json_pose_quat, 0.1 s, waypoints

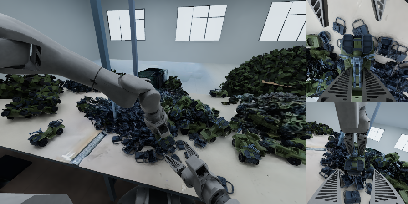R 166 -77 149, 91 36 -20, 41 -84 35, 94. L 283 -16 157, 47 -19 -86, -31 88 -36, 29. Base. Camera -241 26 605, 89 0 -46, 0 -100 0
{"right": {"position": [0.166, -0.077, 0.149], "rotation": [0.002, -0.720, -0.280, -0.634], "gripper": 0.094}, "left": {"position": [0.283, -0.016, 0.157], "rotation": [0.218, -0.196, 0.945, -0.143], "gripper": 0.029}, "base": [0.000, 0.000, 0.000]}

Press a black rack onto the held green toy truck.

{"right": {"position": [0.138, -0.095, 0.144], "rotation": [0.076, -0.707, -0.331, -0.621], "gripper": 0.095}, "left": {"position": [0.282, -0.015, 0.160], "rotation": [0.245, -0.106, 0.953, -0.143], "gripper": 0.000}}
